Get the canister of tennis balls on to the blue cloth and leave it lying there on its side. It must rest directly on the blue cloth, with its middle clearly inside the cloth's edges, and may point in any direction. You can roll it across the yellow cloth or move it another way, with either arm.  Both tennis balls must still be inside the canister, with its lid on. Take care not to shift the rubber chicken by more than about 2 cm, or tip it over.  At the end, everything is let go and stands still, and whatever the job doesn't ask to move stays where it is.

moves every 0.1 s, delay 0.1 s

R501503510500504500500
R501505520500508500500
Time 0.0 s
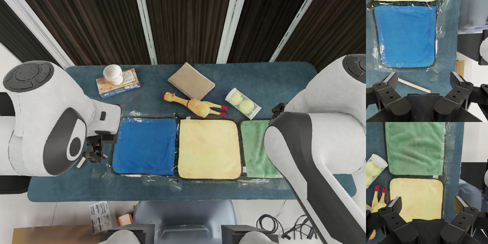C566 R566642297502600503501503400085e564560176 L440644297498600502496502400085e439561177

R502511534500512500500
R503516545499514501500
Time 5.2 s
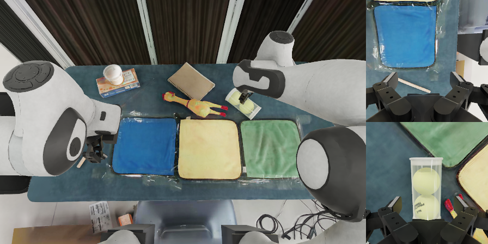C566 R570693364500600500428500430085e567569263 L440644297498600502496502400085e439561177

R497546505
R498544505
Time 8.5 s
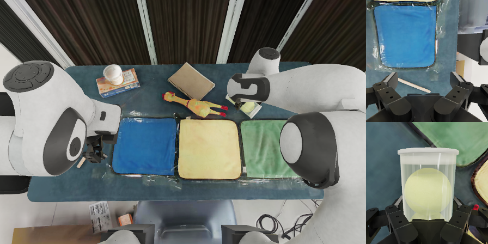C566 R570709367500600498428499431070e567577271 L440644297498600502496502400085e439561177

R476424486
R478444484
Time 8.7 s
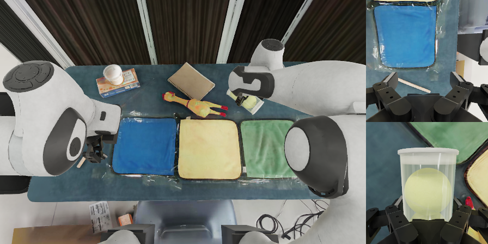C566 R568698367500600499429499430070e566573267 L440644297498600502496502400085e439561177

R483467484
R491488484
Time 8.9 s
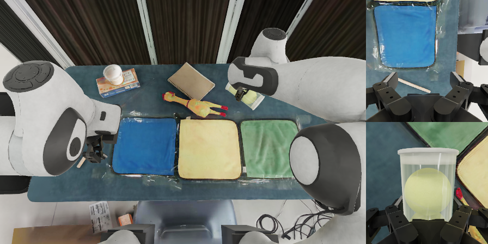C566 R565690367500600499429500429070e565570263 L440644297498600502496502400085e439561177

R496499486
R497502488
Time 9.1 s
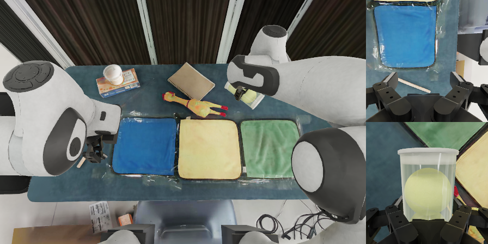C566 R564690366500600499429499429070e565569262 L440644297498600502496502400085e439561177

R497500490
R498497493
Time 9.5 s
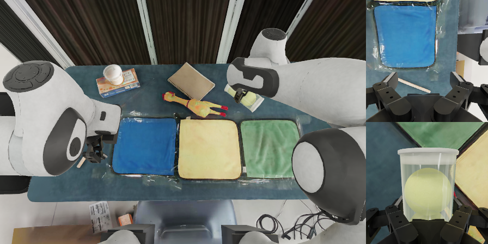C566 R564690363499600497428498430070e565568262 L440644297498600502496502400085e439561177

R498496500
R499498501
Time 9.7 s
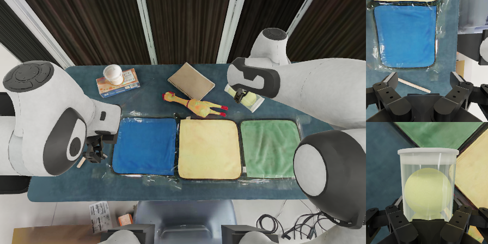C566 R564689363499600498428498431070e565568261 L440644297498600502496502400085e439561177

hold
R500502502
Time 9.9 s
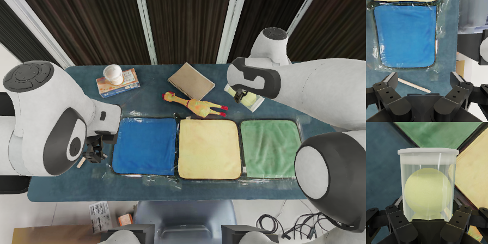C566 R563689363499600499428499431070e565567260 L440644297498600502496502400085e439561177

R500503502
R500502502
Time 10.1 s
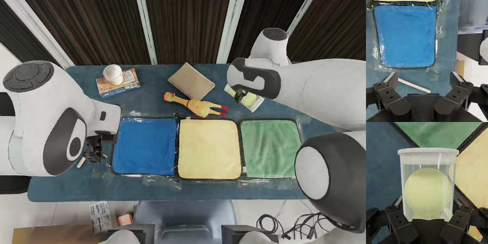C566 R563689363499600499428499431070e565567260 L440644297498600502496502400085e439561177

R500502502
R500502502
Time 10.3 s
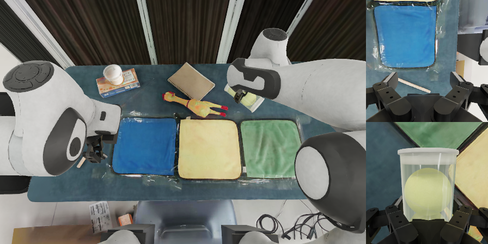C566 R563689363499600499428499430070e565567260 L440644297498600502496502400085e439561177

R500502502
R500502502
R500502502
R490502498
R480502494
R467502488
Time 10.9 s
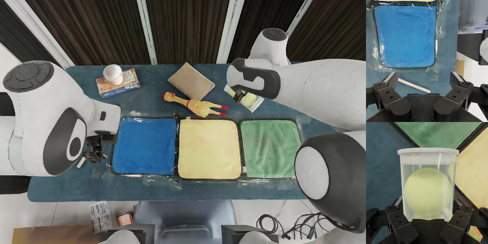C566 R562689362499600499428499431070e565567260 L440644297498600502496502400085e439561177

R458501483
R454499480
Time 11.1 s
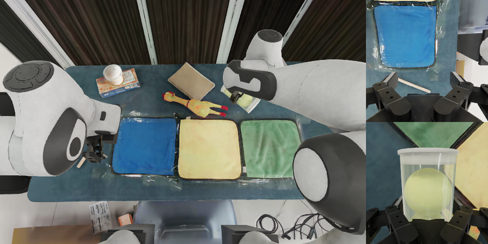C566 R556690361499600499428498431070e563567260 L440644297498600502496502400085e439561177

R454496478
R456493476
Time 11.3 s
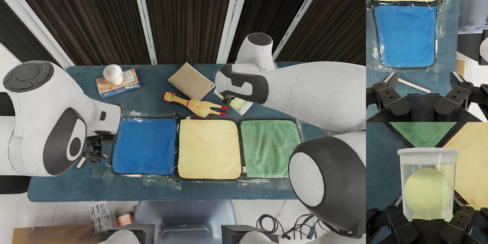C566 R548691359498600498428497431070e561567259 L440644297498600502496502400085e439561177

R458492476
R472492480
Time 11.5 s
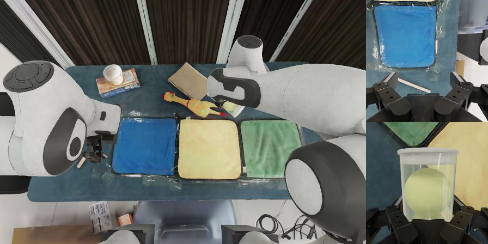C566 R541691356498600498428497431070e559566258 L440644297498600502496502400085e439561177

R472493480
R471494480
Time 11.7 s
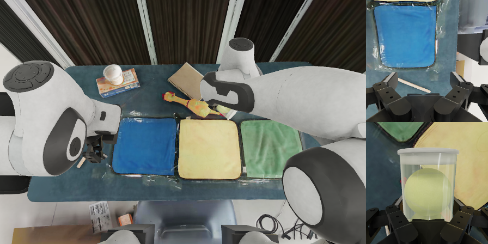C566 R535691354498600498428497431070e558565257 L440644297498600502496502400085e439561177

R465494479501500497490
R472495482501500497490
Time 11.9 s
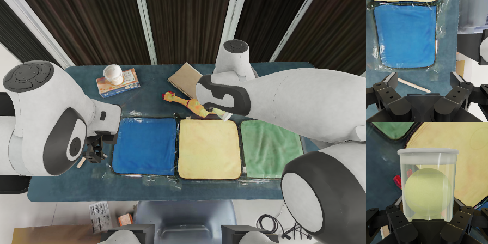C566 R530691352498600498428497431070e557565256 L440644297498600502496502400085e439561177

R470494481502499497490
R470494481502499497490
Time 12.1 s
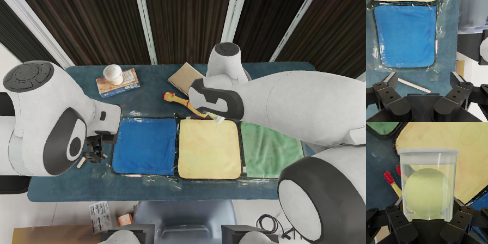C566 R524691349497600498428497431070e555564255 L440644297498600502496502400085e439561177

R467494480502499497490
R475494484501499497490
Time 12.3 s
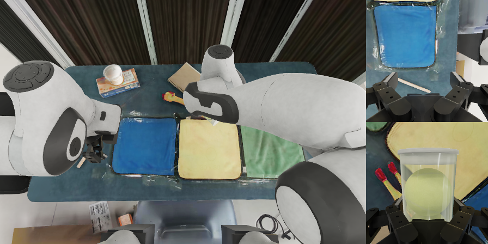C566 R519691347497600498427497431070e554564254 L440644297498600502496502400085e439561177

R473494483501499497490
R472495483502499496490
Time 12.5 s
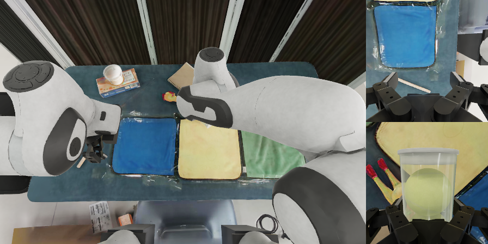C566 R513691345497600498428496431070e552564254 L440644297498600502496502400085e439561177

R468495481502499496490
R475495484502499496490
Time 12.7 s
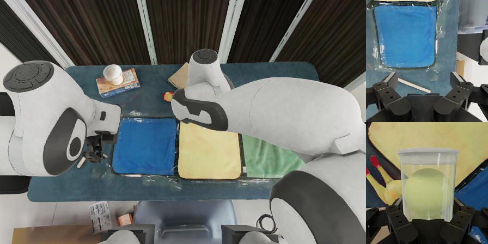C566 R508691343498600498427497431070e551564253 L440644297498600502496502400085e439561177

R473495484502499497490
R472495484502499497490
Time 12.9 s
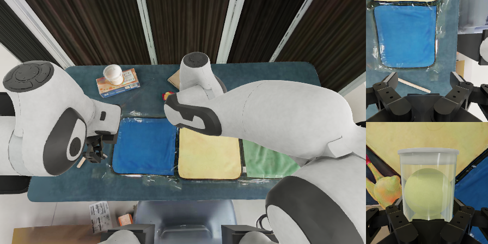C566 R502691340498600498427497431070e549564252 L440644297498600502496502400085e439561177

R467495483502499497490
R475495487502499497490
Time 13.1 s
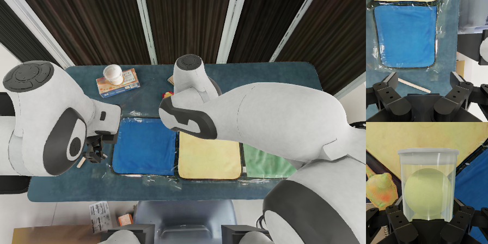C566 R497690338498600498427497431070e548564252 L440644297498600502496502400085e439561177

R472497487502499497490
R470498488502499497490
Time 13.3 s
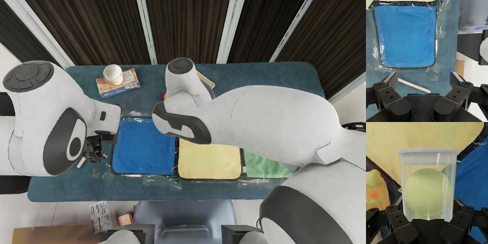C566 R492690335498600498427497431070e546564251 L440644297498600502496502400085e439561177

R465499488502499497490
R471499492502499497490
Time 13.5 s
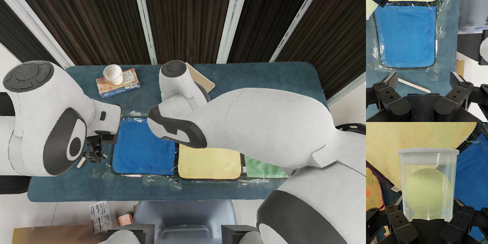C566 R487690332498600498427497431070e545564251 L440644297498600502496502400085e439561177

R469506493502499497490
R468513494501499497490
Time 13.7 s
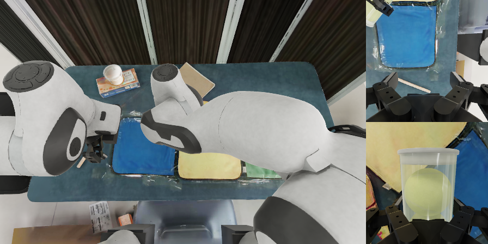C566 R482690329498600499427498431070e544564250 L440644297498600502496502400085e439561177

R464519493501499497490
R471518497501499497490
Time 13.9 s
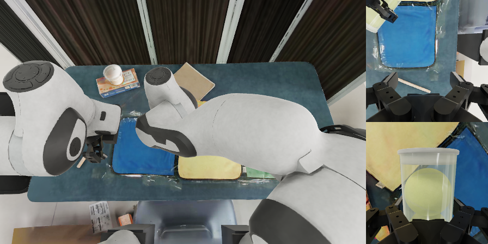C566 R477692327498600498427498431070e542565251 L440644297498600502496502400085e439561177

R474525499502499497490
R477532501502499498490
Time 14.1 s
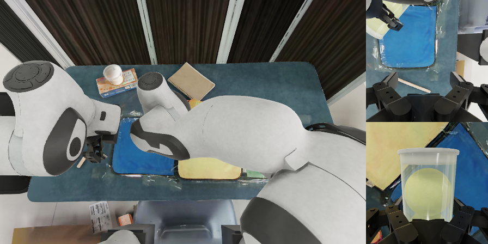C566 R473695325498600498427498431070e539567252 L440644297498600502496502400085e439561177

R478539501502499498490
R484531503502499498490
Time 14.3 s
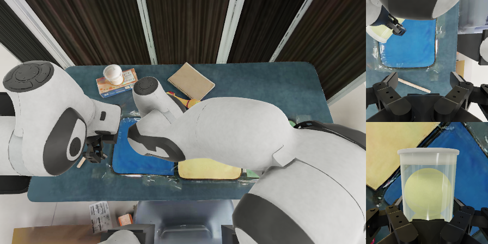C566 R470699324498600498427498432070e537569254 L440644297498600502496502400085e439561177

R488534505502498497490
R491535507502498497490
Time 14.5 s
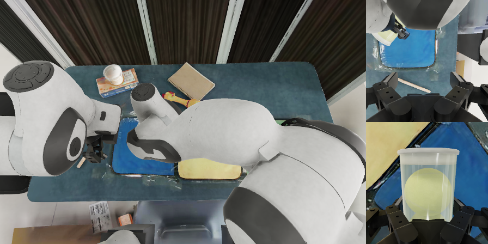C566 R467704323498600498427497431070e535572257 L440644297498600502496502400085e439561177

R495532509502499497490
R497529509502499497490
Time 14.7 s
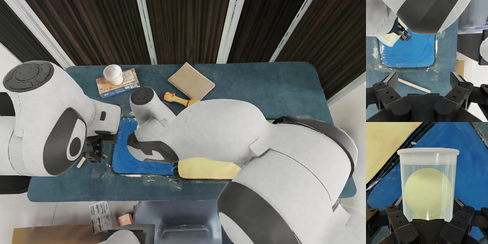C566 R466709322498600498427497431070e533574259 L440644297498600502496502400085e439561177

R499519510502499497490
R500510510503498497490
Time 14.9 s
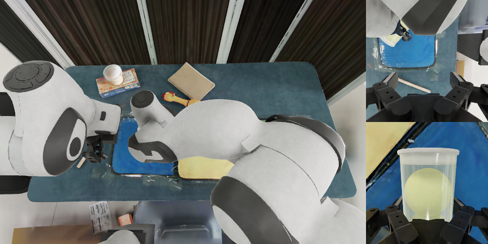C566 R466713322498600497427497432070e532576260 L440644297498600502496502400085e439561177

R500504510503498498515
R500501510503498498515
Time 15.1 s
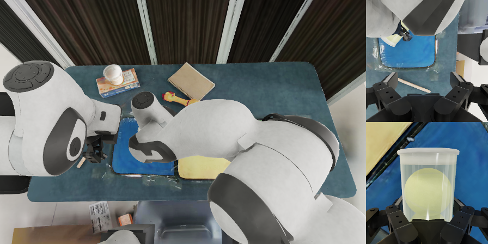C566 R466714323498600497427497432070e532577261 L440644297498600502496502400085e439561177

R500500509503498497515
R501501508502498497510
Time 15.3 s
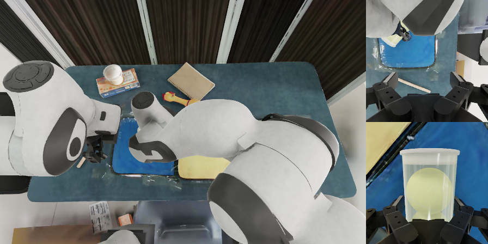C566 R466713323498600498427498431083e532577261 L440644297498600502496502400085e439561177

R501502505502499497500
R502503502
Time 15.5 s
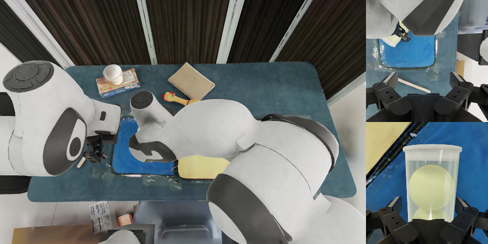C566 R466713325499600500428499431085e531577261 L440644297498600502496502400085e439561177

R502504500
R501503500
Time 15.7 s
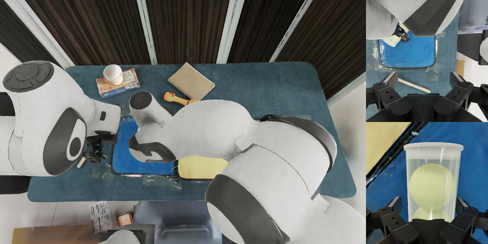C566 R466713325500600501428501430085e531577261 L440644297498600502496502400085e439561177

hold
hold
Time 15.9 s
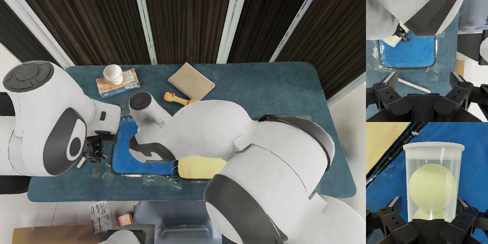C566 R466714325500600501428501430085e530577261 L440644297498600502496502400085e439561177

R501498499
R501498499
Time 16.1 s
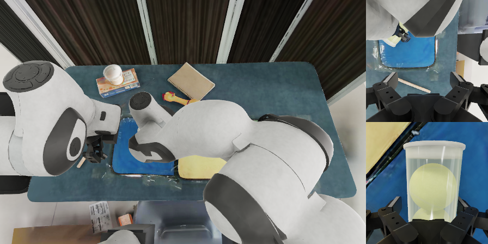C566 R466714325501600500428501431085e530578261 L440644297498600502496502400085e439561177

R501485499
R501472499
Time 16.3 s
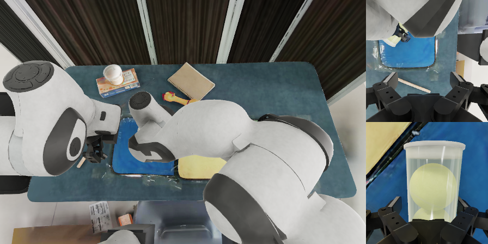C566 R466714325501600500428501431085e530577261 L440644297498600502496502400085e439561177

R503452498
R505435497
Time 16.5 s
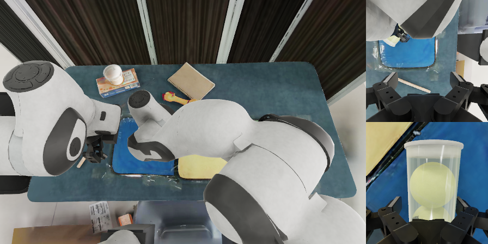C566 R466711326502600500428502431085e531576260 L440644297498600502496502400085e439561177

R518426495
R530425492
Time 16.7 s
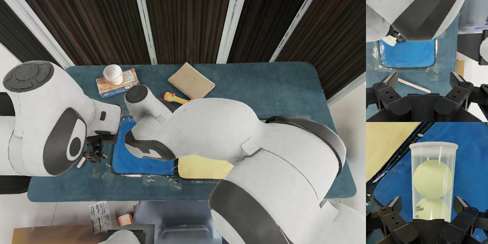C566 R466701328503600502428503431085e534572257 L440644297498600502496502400085e439561177

R529446490498499503500
R523469487497499503500
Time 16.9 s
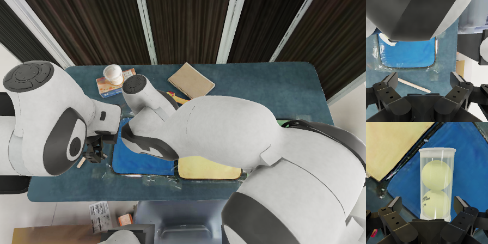C566 R470690329503600502427504432085e537568252 L440644297498600502496502400085e439561177

R514489484497498503500
R506500483497498503500
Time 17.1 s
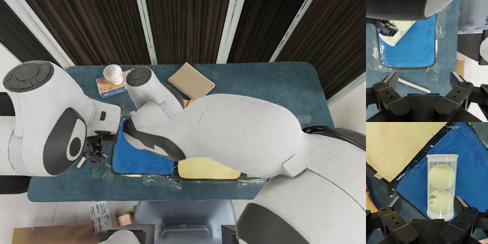C566 R473687329503600503427504432085e539566250 L440644297498600502496502400085e439561177

R502503484497498503500
R501501487497498503500
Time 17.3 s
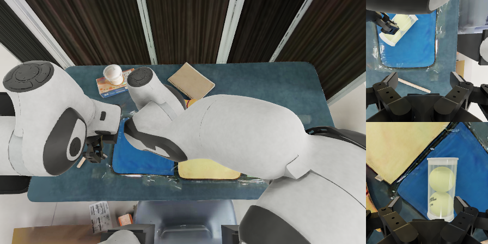C566 R473688327503600501427503431085e539565250 L440644297498600502496502400085e439561177

R501498492499499503500
R502496496
